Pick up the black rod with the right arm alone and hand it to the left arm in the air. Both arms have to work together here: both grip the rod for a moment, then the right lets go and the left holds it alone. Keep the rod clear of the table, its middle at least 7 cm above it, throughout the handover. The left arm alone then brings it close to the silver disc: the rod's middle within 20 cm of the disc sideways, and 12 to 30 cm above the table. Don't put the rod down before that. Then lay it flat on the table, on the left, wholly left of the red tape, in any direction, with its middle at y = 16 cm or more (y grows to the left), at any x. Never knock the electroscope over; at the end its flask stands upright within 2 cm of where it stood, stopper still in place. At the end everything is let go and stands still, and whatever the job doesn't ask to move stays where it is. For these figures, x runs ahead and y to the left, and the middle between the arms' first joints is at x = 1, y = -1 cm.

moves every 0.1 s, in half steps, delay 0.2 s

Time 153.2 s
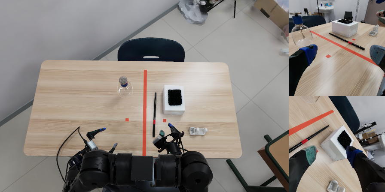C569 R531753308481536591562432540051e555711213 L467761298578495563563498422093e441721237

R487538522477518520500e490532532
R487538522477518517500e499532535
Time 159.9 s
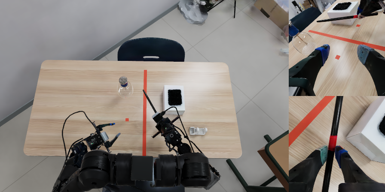C569 R529779322478575562576473559012e572724250 L475759306581524554547529417051e433715236

R501474507514466488490 L518490518507508526500
R497476505514466488490 L515490521508510525500e480488520
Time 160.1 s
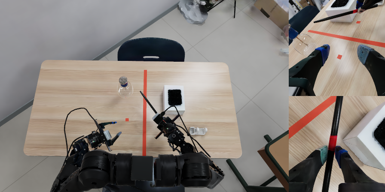C569 R530776323473573563564465568012e576722251 L477758308580532552540535416051e432714237

R492474507514466488490 L517488523508510525500e477486525
R490474506514466488490 L515490521507510526500
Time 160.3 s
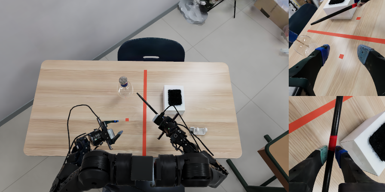C569 R530774323469571563554459574012e578720252 L478758310578538550535541415051e431713238

R487474506514466488490 L518486521508510525500
R485476505514466488490 L517488520507510526500
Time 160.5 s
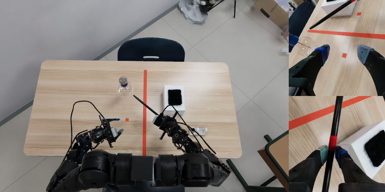C569 R529772324464570562543453577012e580718254 L480757312575545549528545415051e429713240

R481474506514466488490 L518488521507510526500e485492531
R481474506512466487490 L520488523508510525500e482490537
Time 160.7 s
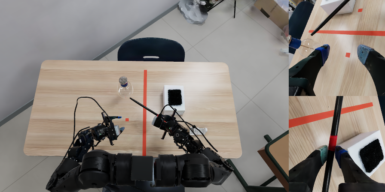C569 R528771324461569561534449579012e582717255 L481757314573549548523548415051e429713242

R478474505512466490490 L515486521508510525500
R481478506511470491490 L514486520507508520500
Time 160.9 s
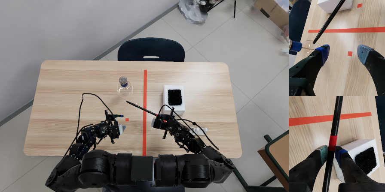C569 R527769324457569559522445580012e583716257 L483757315569556546515551415051e428713244

R487484503508480493490 L513488515506506513500
R489486502508484493490 L510492512505504512500e488488529
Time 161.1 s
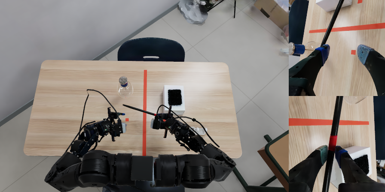C569 R525767325453568556510441580012e584715259 L484756317565561545508554416051e427712247

R489486502508480493490 L511494509503504510500e483484533
R487484503508480493490 L506494510505506512500
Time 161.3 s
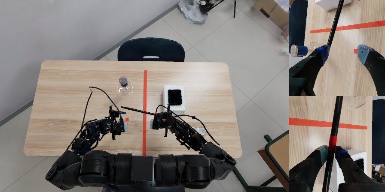C569 R524766325452568555504439579012e584715261 L485755318563563545505555417051e427712249

R493488504506488495490 L502492511504504507500
R492488499503488497490 L507492508502502506500
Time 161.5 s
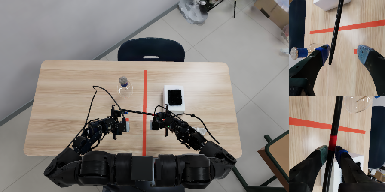C569 R523765326449568553497437577012e584714262 L486755319561565545501556417051e426711252

R492488499505486496490 L507496508502502509500e490488525
R494490502506490498490 L508496503e490486522
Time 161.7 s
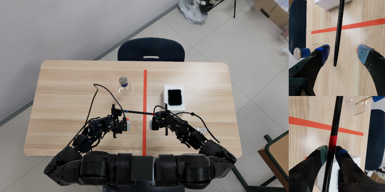C569 R522764326448568552493436576012e584714263 L485755320560566545499557418051e425711254

R496494498 L498496504
L498496504
